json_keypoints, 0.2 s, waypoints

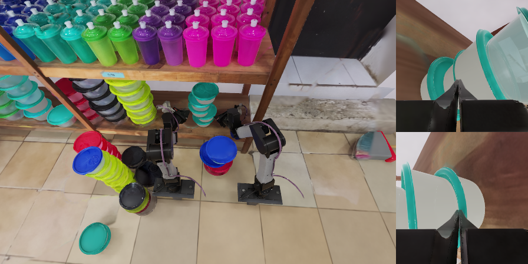R 435 17 272, 82 41 -39, -13 -53 -84, 0. L 414 192 342, 95 -29 -8, -12 -62 78, 0. Camera -256 54 1171, 53 6 -84, 7 -100 -3
{"right": {"points": [336.8, -33.0, 318.9, 436.6, 22.1, 280.2, 434.0, 11.5, 263.5]}, "left": {"points": [299.6, 226.4, 351.4, 412.8, 185.4, 349.4, 415.2, 197.7, 333.8]}}

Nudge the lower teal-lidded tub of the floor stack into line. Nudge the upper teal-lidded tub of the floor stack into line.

{"right": {"points": [340.5, -23.9, 326.3, 440.8, 32.6, 290.9, 438.7, 22.1, 274.0]}, "left": {"points": [309.4, 217.1, 354.0, 422.0, 174.4, 354.0, 424.9, 186.7, 338.5]}}
